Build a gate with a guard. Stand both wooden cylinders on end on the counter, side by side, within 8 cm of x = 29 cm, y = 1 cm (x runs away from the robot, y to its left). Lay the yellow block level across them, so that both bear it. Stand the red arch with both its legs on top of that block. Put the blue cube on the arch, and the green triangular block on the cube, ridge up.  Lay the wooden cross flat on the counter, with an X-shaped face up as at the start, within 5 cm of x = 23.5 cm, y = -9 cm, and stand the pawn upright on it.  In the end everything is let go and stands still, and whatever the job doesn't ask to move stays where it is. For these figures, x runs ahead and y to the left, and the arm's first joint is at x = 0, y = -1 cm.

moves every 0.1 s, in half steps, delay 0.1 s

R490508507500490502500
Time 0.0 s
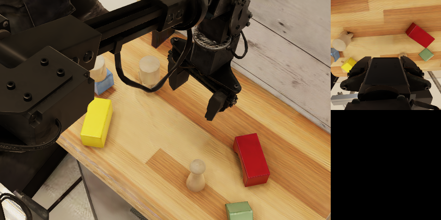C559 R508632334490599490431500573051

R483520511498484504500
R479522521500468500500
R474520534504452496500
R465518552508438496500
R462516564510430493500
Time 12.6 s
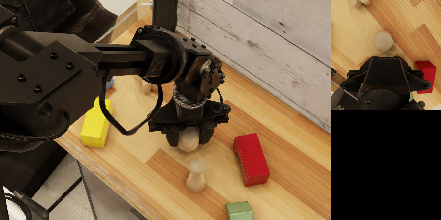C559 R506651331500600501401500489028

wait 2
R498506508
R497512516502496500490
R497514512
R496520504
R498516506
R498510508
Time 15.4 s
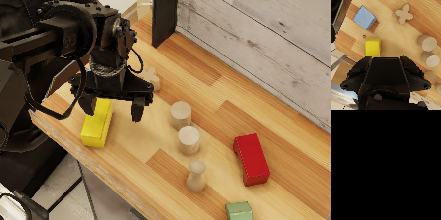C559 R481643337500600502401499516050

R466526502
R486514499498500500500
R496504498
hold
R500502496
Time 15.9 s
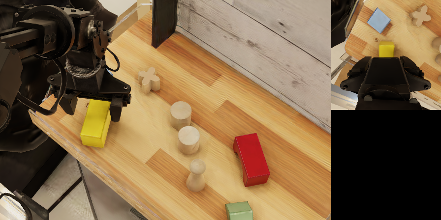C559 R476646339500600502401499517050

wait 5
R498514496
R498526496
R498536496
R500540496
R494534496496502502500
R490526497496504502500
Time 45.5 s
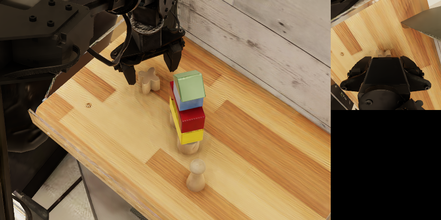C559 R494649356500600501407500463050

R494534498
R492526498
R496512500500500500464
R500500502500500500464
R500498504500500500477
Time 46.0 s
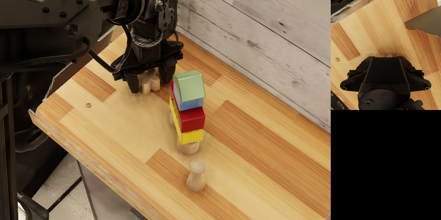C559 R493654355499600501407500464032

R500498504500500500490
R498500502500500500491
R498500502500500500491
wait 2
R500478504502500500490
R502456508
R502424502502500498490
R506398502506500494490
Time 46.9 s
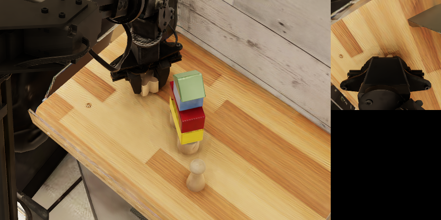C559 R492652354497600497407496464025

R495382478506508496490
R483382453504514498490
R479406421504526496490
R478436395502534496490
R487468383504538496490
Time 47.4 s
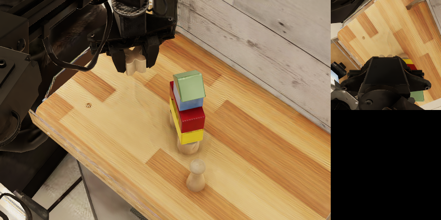C559 R488629344498600499403497477025

R495488384508540496490
R526512388506542496490
R552524397504542496490
R575540411502544500490
R588552423500546504490
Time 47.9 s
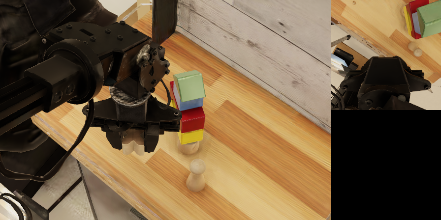C559 R492631317499600500401499511025

R597558438500542502490
R599564446500538502490
R574564462500528502490
R552564471500520500490
R519554481498508502490
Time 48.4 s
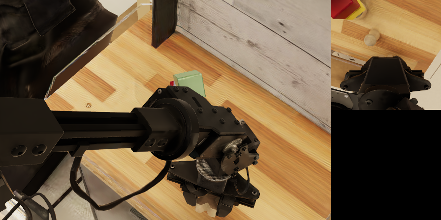C559 R512645305500600501407500537025

R499542486498504504490
R498520496
R500504500
hold
hold
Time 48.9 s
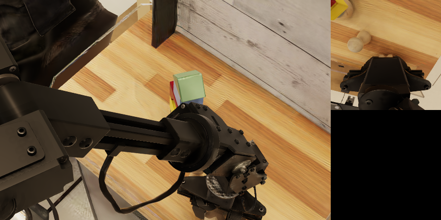C559 R514651304500600501408500539025

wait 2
R498508498
R498516498
R498518498
R496518496
R496516496
R498512498
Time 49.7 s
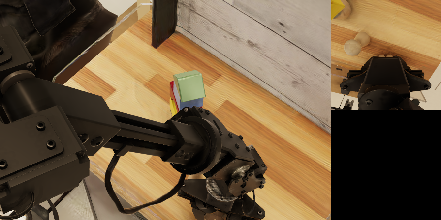C559 R514653304500600501408500539025

R500504498498500502522
R502498500498500500522
R502500500500500500516
hold
hold
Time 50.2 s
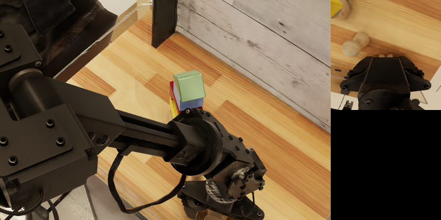C559 R514654304500600501408500539046

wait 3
R502482500500496498500
R508464502500496496500
R494438508
R485416519502500494500
R472418534502498492495
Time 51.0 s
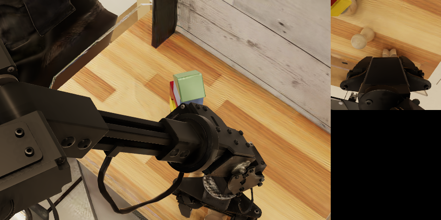C559 R512651303496600500408496539046

R459432545502496494495
R473460560502492496500
R500480568500492496500
R513498555500496496500
R512510537502496496500
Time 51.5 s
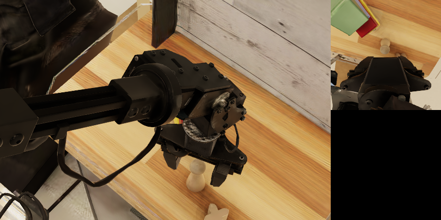C559 R507637313499600502408499540042

R505508514
R500502502498500500500
hold
hold
hold
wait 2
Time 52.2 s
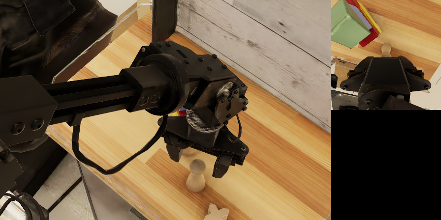C559 R508638317499600501408499539042

hold
hold
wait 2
R496514498
R492530494498498502500
R494538494
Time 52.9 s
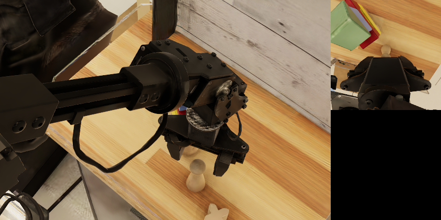C559 R509639317500600501408499539042

R494544492
R492536496500502502500
R486528499500504504500
R492512498500502504468
R498502496500500502468
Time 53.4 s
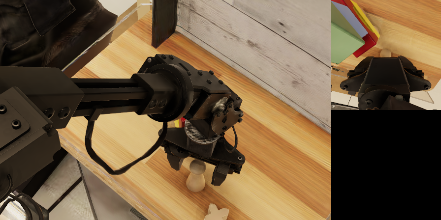C559 R508646317500600501408500539036

R500498496500500500481
R500500496500502500492
R498500496500502502492
R498500496500502502492
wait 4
R506478498502504500490
R512456497504506498490
R520440473502500498490
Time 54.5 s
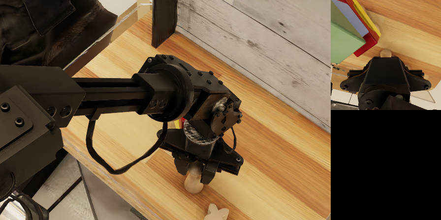C559 R507646317498600499408499539019

R533424452502494494490
R532444436502498496490
R526468432
R519502451
R514522471500502498490
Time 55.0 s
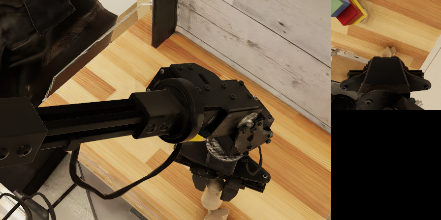C559 R513635306498600501408498539019

R503518488
R500504498
hold
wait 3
R500508496
R500514496
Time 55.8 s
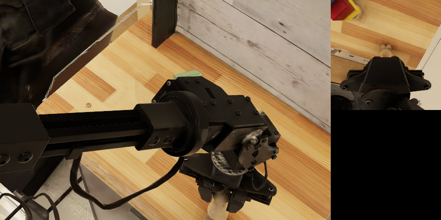C559 R514636304500600501408499539019

R500518498
R498520498
R498516498
R498512496
R500504498500498500524
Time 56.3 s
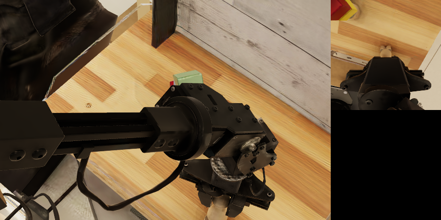C559 R514640304500600501408500539019

R500498500500498500524
R500498500500498500517
hold
hold
hold
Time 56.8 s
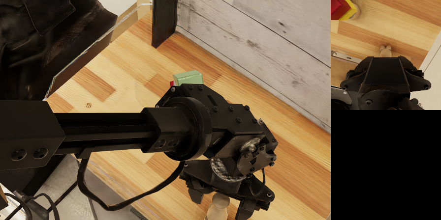C559 R514640304500600501408500539042

hold
hold
R504480502502500498500
R506460502
R504444500
R508428502502500494500
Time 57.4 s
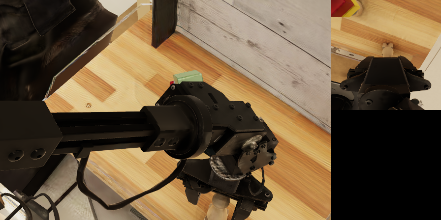C559 R513637304497600499408497539042

R508440498502502494500
R508456498502502494500
R504478500
R500492504504500498500
R500496504
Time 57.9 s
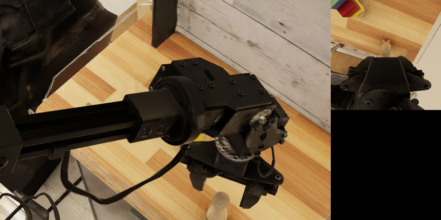C559 R514628303498600499407499538042

R500494502
R500496500
R500496502
R500494502
R502494502
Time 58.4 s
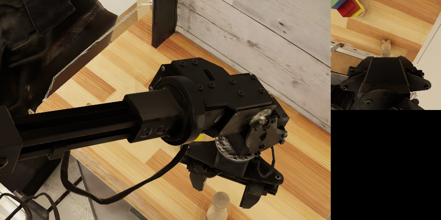C559 R514628303498600499407499537042

R500496500
R500496500
R500494502
R502494502
R500496500
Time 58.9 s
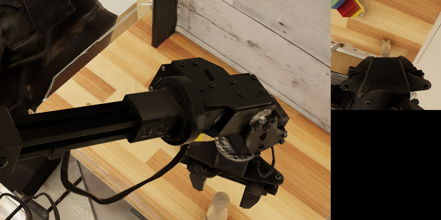C559 R514628303498600499407499537042

R500496500
R500494502
R502494502
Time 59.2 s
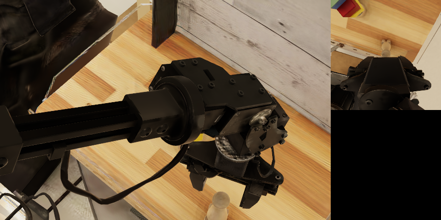C559 R514628303498600499407499537042

R500494502
R500496500
R500496502
R500494502
R502494502
R500496500
R500496500
R500494502
R502494502
done
